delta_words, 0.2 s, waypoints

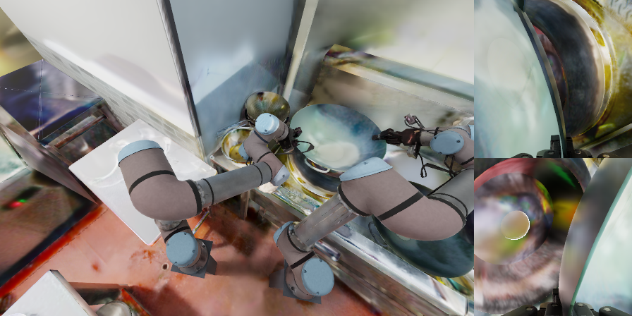R 676 717 602, -50 67 54, -78 -63 6, 7. L 273 719 597, 56 73 38, -78 63 -6, 6. Camera 1027, 0 83 56, 100 0 0

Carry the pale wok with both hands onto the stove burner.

R right 20 down 15 away 8 tipaway 0 close 7 L right 21 down 12 away 6 tipaway 0 close 6
